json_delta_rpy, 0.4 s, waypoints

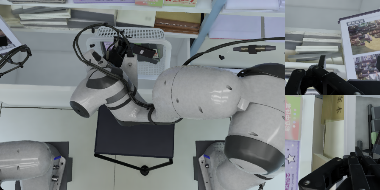R 413 14 531, 81 -38 -45, -49 -2 -87, 6. L 348 422 675, 47 0 -88, -2 100 -1, 89. Camera -3 -8 1453, 23 -3 -97, -1 -100 3

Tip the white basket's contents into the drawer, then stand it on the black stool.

{"right": {"position": {"x": -20.8, "y": 23.6, "z": -79.3}, "rotation": {"roll": 1.8, "pitch": -19.4, "yaw": 1.5}, "grip": 0.00}}
